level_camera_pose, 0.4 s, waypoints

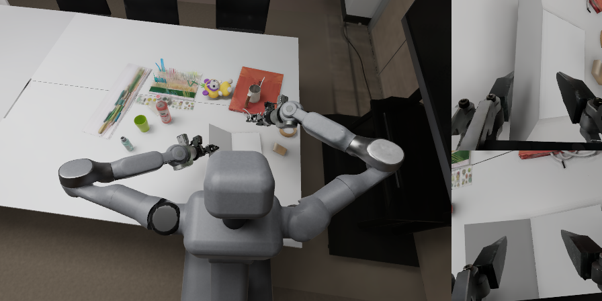R 145 1008 692, -44 81 39, 88 47 2, 61. L -50 1086 576, 49 72 49, 80 -59 6, 44. Camera 1206, 1 89 46, 100 -1 0
R536752423456581539588547502061 L488772394549572549580441506044

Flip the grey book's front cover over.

R537752423456581539588547502060 L499763394543576549586449504044
